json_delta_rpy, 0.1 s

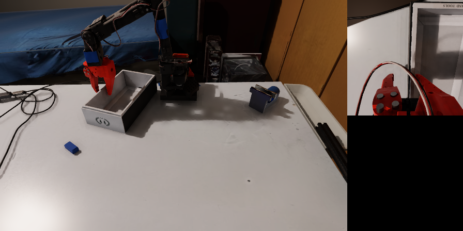R 28 -204 40, 0 -1 -100, 27 96 -1, 32. Camera 503 28 362, -76 -7 -65, -7 100 -3

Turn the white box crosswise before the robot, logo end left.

{"arm": {"rotation": {"roll": 0.2, "pitch": 0.0, "yaw": 0.0}, "grip": 0.02}}
